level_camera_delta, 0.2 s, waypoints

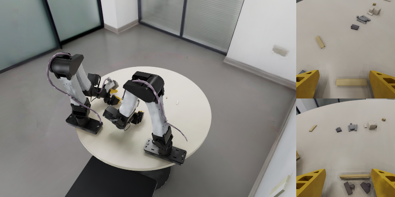R -75 843 765, 30 42 86, 93 9 -37, 67. L -186 850 896, 78 52 36, 40 3 -92, 76. Camera 877, 0 70 71, 100 0 0

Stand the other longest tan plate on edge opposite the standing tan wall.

R499498500500500502501 L500500500500500500501
